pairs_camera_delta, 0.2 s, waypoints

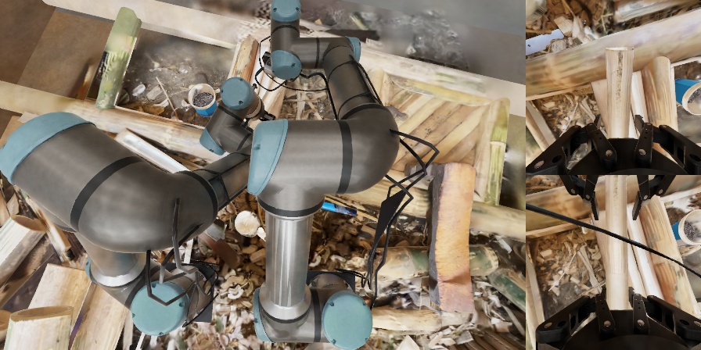R 64 -344 996, 2 23 97, -87 -48 13, 46. L -12 -206 972, 17 -3 99, -87 -47 13, 72. Camera 1068, -2 -23 -97

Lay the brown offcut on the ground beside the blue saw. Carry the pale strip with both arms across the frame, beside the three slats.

R: position x=+0 y=+0 z=-1 rotation rx=+0.1 ry=+0.1 rz=+0.0 grip=-40 | L: position x=-2 y=+0 z=-1 rotation rx=-0.1 ry=+0.0 rz=+0.0 grip=+1
